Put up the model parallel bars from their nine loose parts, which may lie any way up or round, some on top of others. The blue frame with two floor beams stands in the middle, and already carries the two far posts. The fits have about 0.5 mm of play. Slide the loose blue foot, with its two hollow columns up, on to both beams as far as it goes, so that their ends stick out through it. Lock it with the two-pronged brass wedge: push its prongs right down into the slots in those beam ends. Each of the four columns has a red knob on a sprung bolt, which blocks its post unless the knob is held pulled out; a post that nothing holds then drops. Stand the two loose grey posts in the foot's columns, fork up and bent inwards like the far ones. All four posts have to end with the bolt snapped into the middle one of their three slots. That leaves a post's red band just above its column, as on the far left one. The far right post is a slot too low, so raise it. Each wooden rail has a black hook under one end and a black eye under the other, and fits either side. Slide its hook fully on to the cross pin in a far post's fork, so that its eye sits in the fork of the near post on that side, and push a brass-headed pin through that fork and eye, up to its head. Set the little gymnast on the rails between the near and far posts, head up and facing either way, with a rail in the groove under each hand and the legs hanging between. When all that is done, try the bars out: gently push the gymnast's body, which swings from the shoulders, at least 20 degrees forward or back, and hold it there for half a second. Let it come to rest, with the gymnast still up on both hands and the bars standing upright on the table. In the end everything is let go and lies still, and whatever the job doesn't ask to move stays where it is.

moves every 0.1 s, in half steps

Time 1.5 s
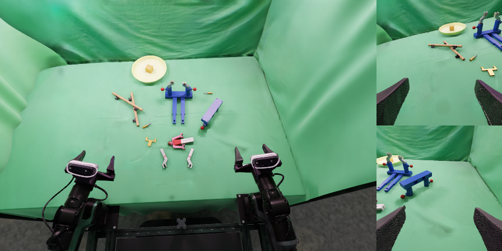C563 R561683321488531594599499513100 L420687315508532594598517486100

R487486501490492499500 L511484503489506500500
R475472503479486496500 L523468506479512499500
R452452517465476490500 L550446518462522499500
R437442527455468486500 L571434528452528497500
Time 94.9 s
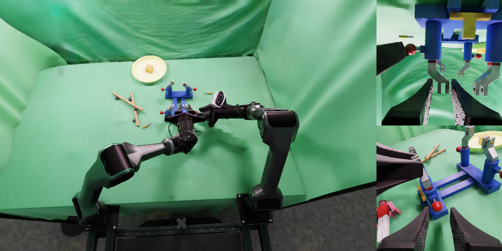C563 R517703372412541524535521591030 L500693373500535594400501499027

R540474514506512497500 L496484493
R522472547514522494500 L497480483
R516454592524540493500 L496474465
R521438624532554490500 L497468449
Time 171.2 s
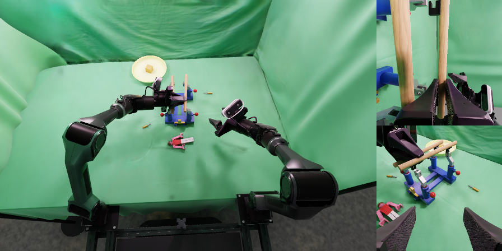C563 R532683357441551563573500568069 L501683374596524516524403502011

L503500497497494506490
L503498497499496504490
L504498496
L504498496
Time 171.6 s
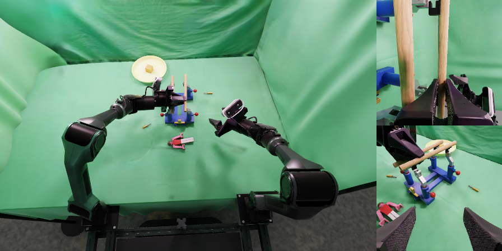C563 R532683357441551563573500568069 L501684374595525517525403503011

L503498494
L503498494
L504498496
L503498494
L503498494
L504498496
L504498496
L503498494
L503498494
L503498494
L507498496499494501490
L510498496497492506490
L510498496496494504490
L508496494
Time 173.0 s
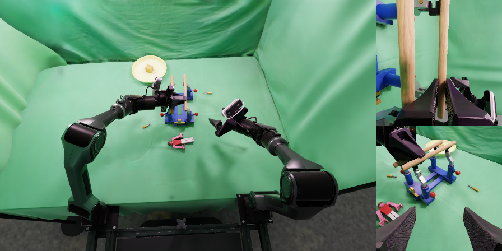C563 R532683357441551563573500568069 L501684375594528520527404505011

L507496490
L507494490
L507494490
L507494490
L507494490
L507494490
L507494490
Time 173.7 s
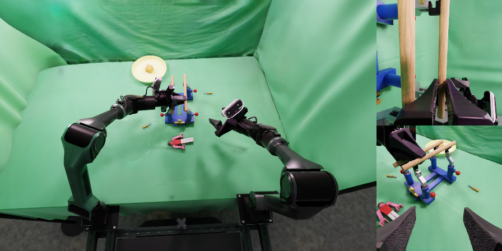C563 R532683357441551563573500568069 L501684375594528521528404505011

L507494490
L506496491
L504496493
L504496493
L504496493
L504498493
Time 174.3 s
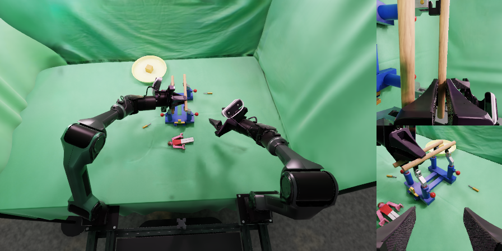C563 R532683357441551563573500568069 L501684375593529521529404505011

L503498494
L504498496
L503498497
L503498497
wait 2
L499498499500506500490
L493498501503510500490
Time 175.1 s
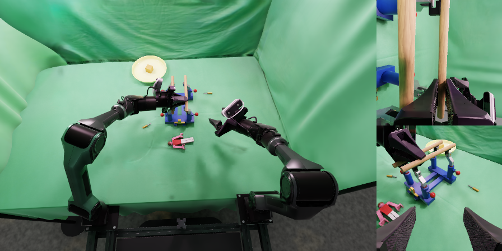C563 R532683357441551563573500568069 L502684374594529520528404508011

L493498504506510500490
L496498504506506500490
L497498503507504501490
L499498504507504501490
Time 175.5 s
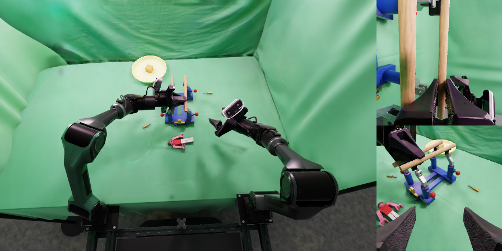C563 R532683357441551563573500568069 L501684374594529518528404508011

L499498504507504501490
L499498504507504501490
L499498504506502500490
hold
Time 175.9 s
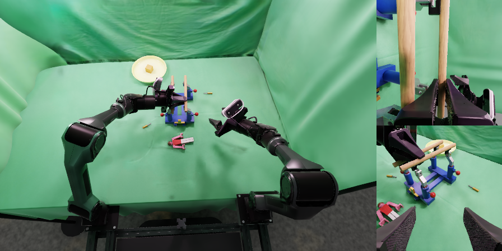C563 R532683357441551563573500568069 L501684374594528517528404507011

hold
hold
hold
hold
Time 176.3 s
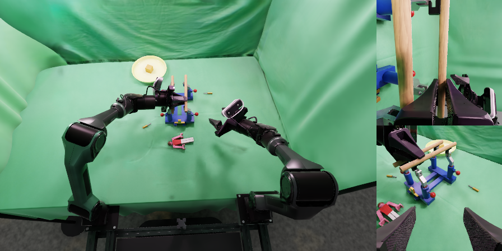C563 R532683357441551563573500568069 L502684374595528516528404504011

hold
L496500504
L496500504
L497490503
L497482500
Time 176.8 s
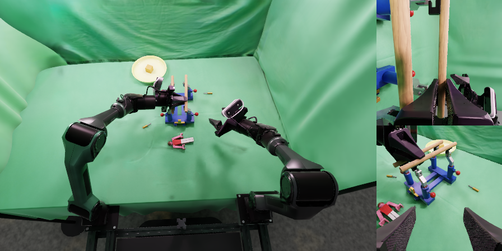C563 R532683357441551563573500568069 L502684374595528516528404504011

L497482500
L497484500
L499482501
L499482501
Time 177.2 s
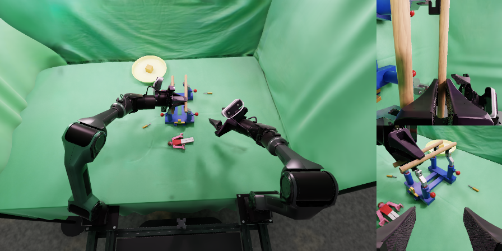C563 R532683357441551563573500568069 L502684373594529516529404504011

L499482501
L499482501
L499482501
L499482499
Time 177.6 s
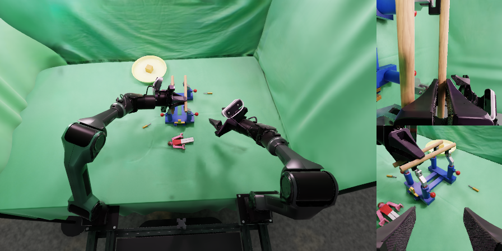C563 R532683357441551563573500568069 L501684374594530516529405506011

L499484499
L500488500
L500492500
L500496500
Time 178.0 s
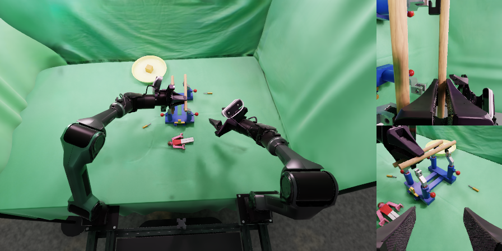C563 R532683357441551563573500568069 L501683374594529517529404506011

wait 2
L499502499503500489490
L497504500504506487490
L499506499501506490490
L497510500497502494490
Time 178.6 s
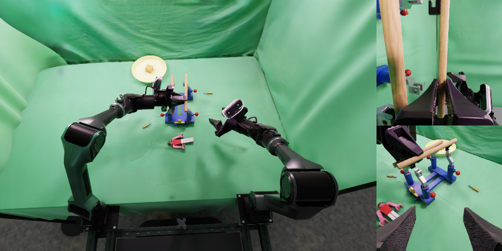C563 R532683357441551563573500568069 L501682373596525515524403502011

L499510501
L499508501
L499510501
L499510501
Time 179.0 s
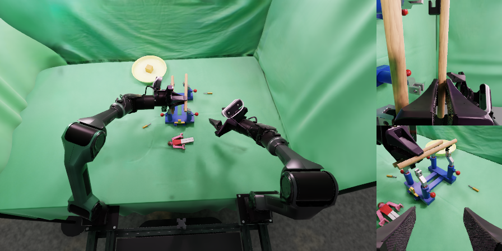C563 R532683357441551563573500568069 L501682373596524515524403503011

L499508501
hold
hold
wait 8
L499500504501504496490
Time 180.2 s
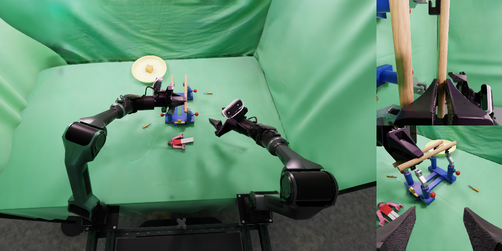C563 R532683357441551563573500568069 L501683373596524514524403503011

L499500504501504496490
L499498504
L499500504
L500500506
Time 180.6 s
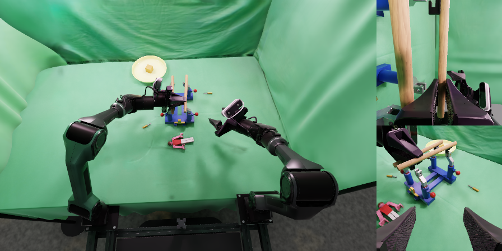C563 R532683357441551563573500568069 L501683373597522513522402503011

L500500506
L500500506
L499500504
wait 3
L500504500
L500504500
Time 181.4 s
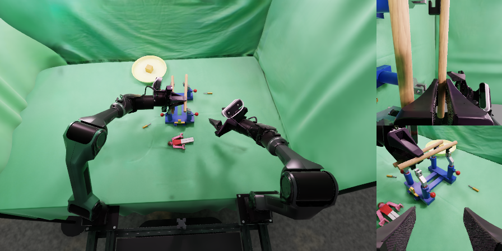C563 R532683357441551563573500568069 L501683373597522513522402503011

L500504500
L500504500
L500504500
L500504500
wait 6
L503502500499496504490
L503502500
hold
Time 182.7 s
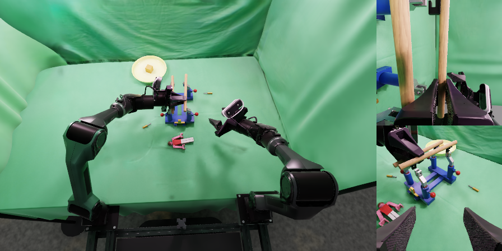C563 R532683357441551563573500568069 L501683374596522514522403503011

hold
L503502497
L501502496
L501500496
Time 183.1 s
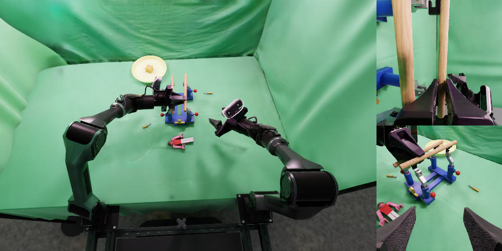C563 R532683357441551563573500568069 L501683374596523515523403503011

L503500494
L503500494
L503500494
L503500494
L501500496
L501500496
L501500496
L501502496
L504502496500496500490
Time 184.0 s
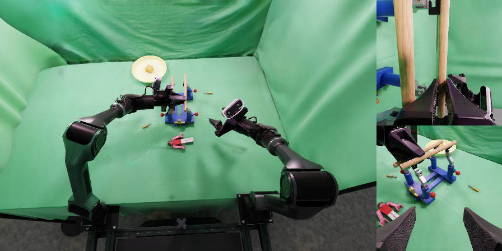C563 R532683357441551563573500568069 L501683374596524516523403504011

L508502497499496504490
L507502499499496504490
L506502500
hold
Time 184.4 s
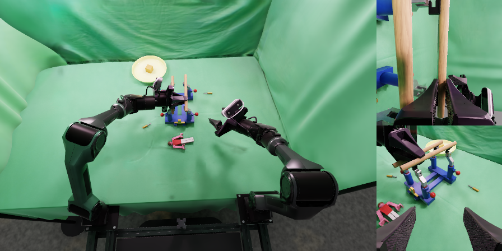C563 R532683357441551563573500568069 L502684374595525517525403505011

hold
hold
L500502500500498500490
L497502500500496500490
hold
